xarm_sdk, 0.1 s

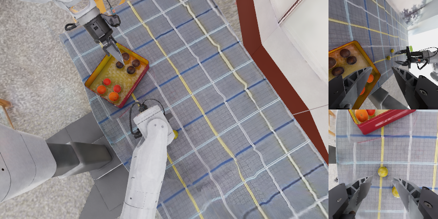R 370 -83 86, 1 17 -99, 100 -1 1, 53. L 390 172 185, 13 -73 -68, -14 -69 71, 51. Camera 360 -189 878, 10 17 -98, 86 -51 0
right.set_servo_cartesian([370.3, -83.0, 85.5, 179.6, -9.7, 89.4])
right.set_gripper_position(573)
left.set_servo_cartesian([390.3, 172.5, 185.4, 133.6, -11.0, -0.3])
left.set_gripper_position(552)

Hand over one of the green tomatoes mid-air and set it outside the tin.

right.set_servo_cartesian([371.3, -81.1, 79.5, 179.8, -9.3, 89.9])
right.set_gripper_position(563)
left.set_servo_cartesian([390.4, 170.4, 190.3, 133.4, -11.2, -0.6])
left.set_gripper_position(559)
